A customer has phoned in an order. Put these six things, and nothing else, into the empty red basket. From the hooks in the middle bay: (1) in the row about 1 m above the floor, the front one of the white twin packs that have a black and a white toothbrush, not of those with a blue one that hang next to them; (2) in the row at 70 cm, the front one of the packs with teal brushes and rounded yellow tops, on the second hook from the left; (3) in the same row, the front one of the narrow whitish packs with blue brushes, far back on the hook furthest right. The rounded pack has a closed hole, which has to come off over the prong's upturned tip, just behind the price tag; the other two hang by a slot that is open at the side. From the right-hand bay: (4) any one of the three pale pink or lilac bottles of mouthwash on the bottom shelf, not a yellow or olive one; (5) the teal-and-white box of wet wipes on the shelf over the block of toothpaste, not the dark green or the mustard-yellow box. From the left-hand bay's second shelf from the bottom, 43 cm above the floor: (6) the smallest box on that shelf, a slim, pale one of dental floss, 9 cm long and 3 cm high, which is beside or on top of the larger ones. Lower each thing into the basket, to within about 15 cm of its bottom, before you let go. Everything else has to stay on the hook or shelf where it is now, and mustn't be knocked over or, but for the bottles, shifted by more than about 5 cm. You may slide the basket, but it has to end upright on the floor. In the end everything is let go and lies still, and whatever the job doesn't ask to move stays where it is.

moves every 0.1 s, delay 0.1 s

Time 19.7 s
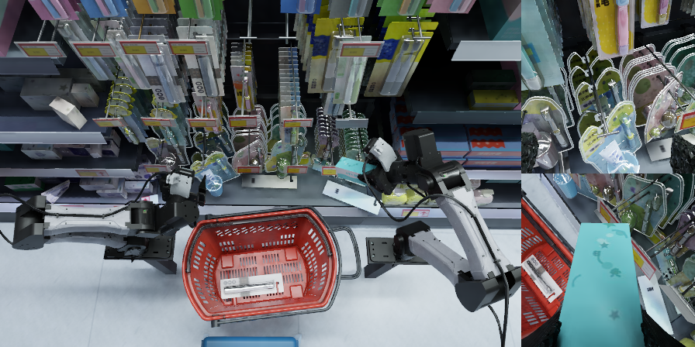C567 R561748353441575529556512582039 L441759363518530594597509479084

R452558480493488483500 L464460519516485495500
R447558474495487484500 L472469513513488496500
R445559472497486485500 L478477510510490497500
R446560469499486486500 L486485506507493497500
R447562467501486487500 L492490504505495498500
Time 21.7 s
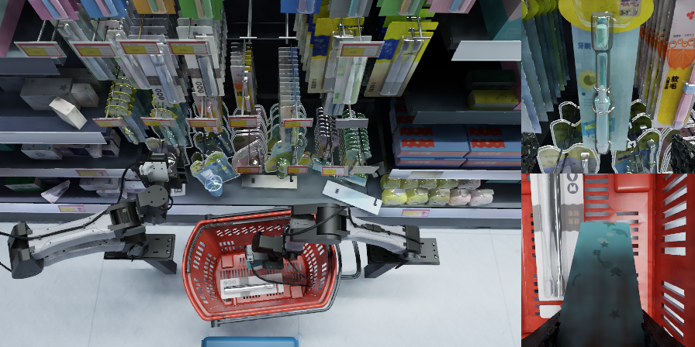C567 R495858316463593494491502600039 L428744371502510599600501498084

R504537500501496501500
R508527500501497499500
R512520500501497497500
R515517500500498495500
R517517499500498494500
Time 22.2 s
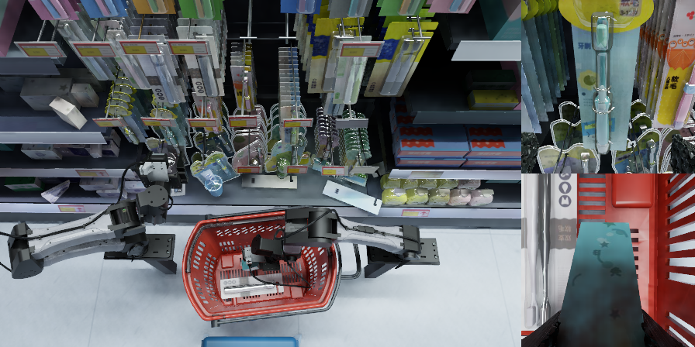C567 R491865317456590495488500599039 L428744371502510599600501498084

R519517499500498493500
R520518499500498493500
R519517500500499493500
R516513500500499494500
R510506500500499496500
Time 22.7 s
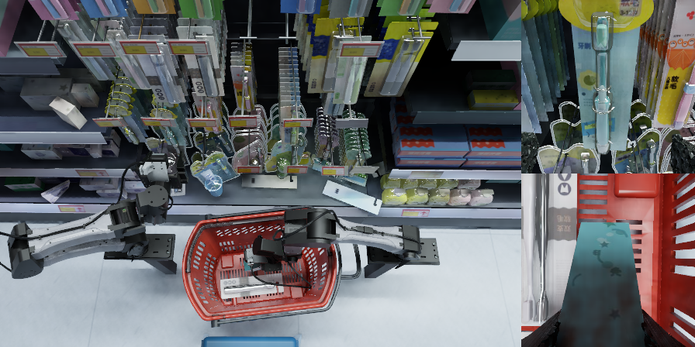C567 R493868317458591495487500599039 L428744371502510599600501498084

R505502500
R503500499
R502500499
hold
hold
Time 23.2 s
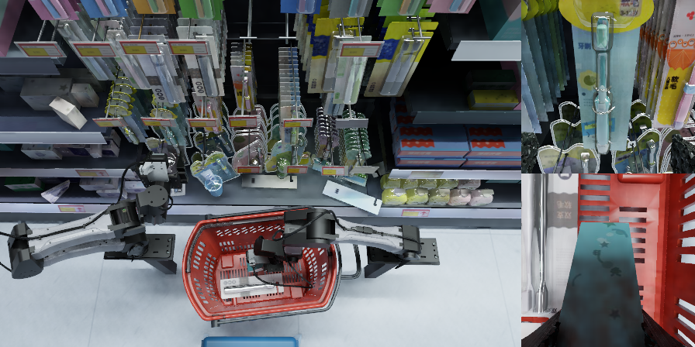C567 R495869316461592494486500599039 L428744371502510599600501498084

hold
R499499499
R498499500
R498499500
R498499500
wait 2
R499499499500500500518
R500499499500500500518
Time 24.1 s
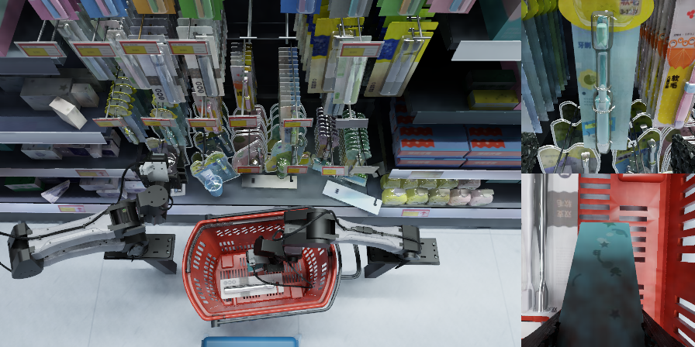C567 R495869316461592494486500599041 L428744371502511599600501498084

R500499500500500500512
hold
hold
hold
R503489499502503502500
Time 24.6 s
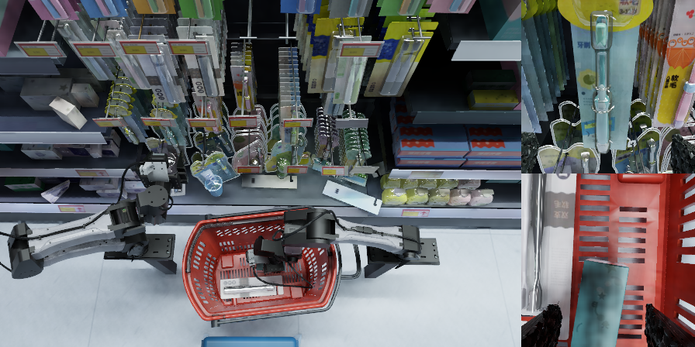C567 R495869316461592494486500599055 L428744371502511599600501498084

R506479498504506503500
R511456499508513507500
R505432498512519513500
R499410504516525521500
R497399511518529526500
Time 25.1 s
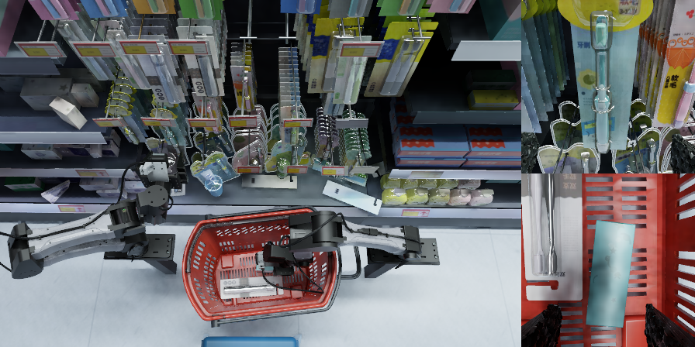C567 R505860313462593503494494600055 L428744371502511599600501498083

R505399523519533527500
R513402533520535527500
R519407544520536527507
R525410552519536526507
R530416563519536525509 L500503505
